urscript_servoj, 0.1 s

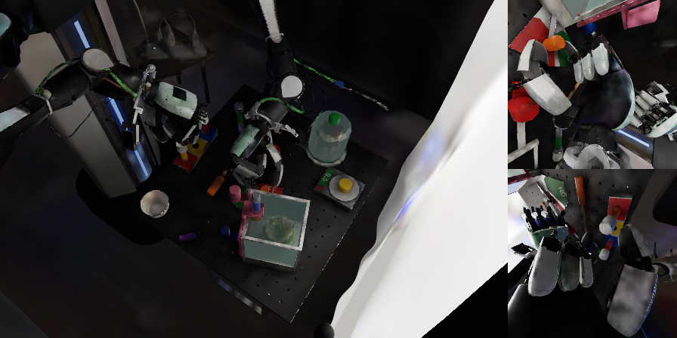R joints -15 -61 13 -78 -63 4, 277 -59 118, -14 23 -96, -86 -50 0, 48, tips 41 109 69, 45 35 76, 24 75 5, 38 75 -8, 53 71 -22. L joints 27 -85 93 92 -54 58, 496 -17 43, 46 -21 -86, -42 -91 0, 34, tips 21 -102 76, 22 -42 77, 16 -73 12, 32 -74 0, 49 -73 -10. Camera 724 -396 902, -28 41 -87, 82 57 0
servoj([-0.2659, -1.0682, 0.2211, -1.3623, -1.0981, 0.0691]) # right
rq_move(129) # right
set_thumb([0.041, 0.109, 0.069]) # right
set_index([0.045, 0.035, 0.076]) # right
set_middle([0.024, 0.075, 0.005]) # right
set_ring([0.038, 0.075, -0.008]) # right
set_little([0.053, 0.071, -0.022]) # right
servoj([0.4658, -1.4774, 1.6163, 1.6079, -0.9498, 1.0059]) # left
rq_move(164) # left
set_thumb([0.021, -0.102, 0.076]) # left
set_index([0.022, -0.042, 0.077]) # left
set_middle([0.016, -0.073, 0.012]) # left
set_ring([0.032, -0.074, 0.000]) # left
set_little([0.049, -0.073, -0.010]) # left

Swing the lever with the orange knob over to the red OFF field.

rq_move(126) # right
set_thumb([0.041, 0.110, 0.069]) # right
set_index([0.045, 0.034, 0.076]) # right
servoj([0.4675, -1.4785, 1.6554, 1.6052, -0.9758, 1.0061]) # left
rq_move(169) # left
set_index([0.022, -0.042, 0.078]) # left
